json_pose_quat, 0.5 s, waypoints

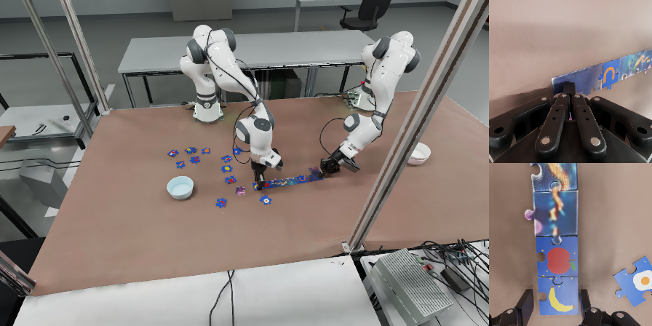R 611 -309 15, 0 -1 -100, 100 7 0, 52. L 588 7 16, 1 -57 -82, 1 -82 57, 0. Camera 1492 -486 987, -73 9 -68, 12 99 0
{"right": {"position": [0.611, -0.309, 0.015], "rotation": [0.002, 0.681, 0.732, -0.002], "gripper": 0.052}, "left": {"position": [0.588, 0.007, 0.016], "rotation": [0.297, 0.955, 0.008, 0.004], "gripper": 0.000}}

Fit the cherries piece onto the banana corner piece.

{"right": {"position": [0.602, -0.322, 0.037], "rotation": [0.002, 0.743, 0.669, -0.001]}, "left": {"position": [0.588, 0.006, 0.011], "rotation": [0.297, 0.955, 0.008, 0.002]}}
